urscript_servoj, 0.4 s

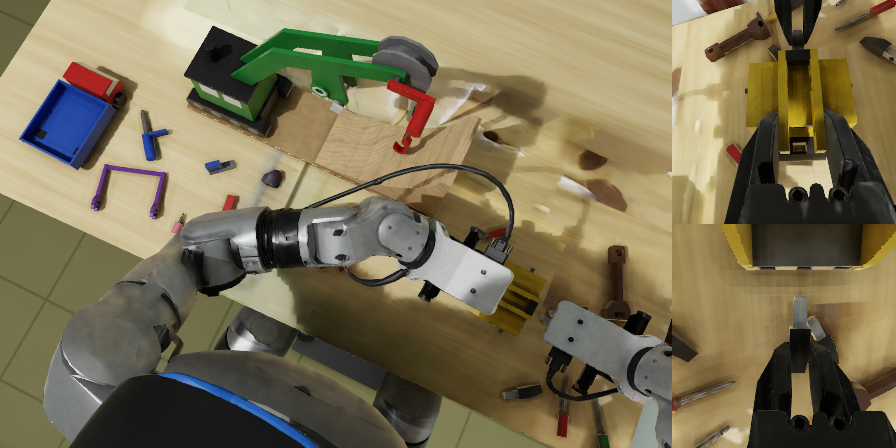R joints -17 -73 38 14 10 -12 54, 238 -265 43, 19 35 -92, 98 -6 18, 12. L joints -43 12 -53 0 -10 37 -38, 237 -146 92, 7 -84 -53, -98 4 -19, 28. Camera 107 -5 712, 19 9 -98, 43 -90 0
servoj([-0.2914, -1.2746, 0.6548, 0.2482, 0.1768, -0.2027, 0.9510]) # right
rq_move(218) # right
servoj([-0.7477, 0.2155, -0.9225, 0.0050, -0.1663, 0.6374, -0.6566]) # left
rq_move(170) # left

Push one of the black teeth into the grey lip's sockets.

servoj([-0.2909, -1.2817, 0.6544, 0.2337, 0.1599, -0.1773, 0.9346]) # right
rq_move(254) # right
servoj([-0.7542, 0.2110, -0.9224, 0.0033, -0.1612, 0.6338, -0.6545]) # left
rq_move(203) # left
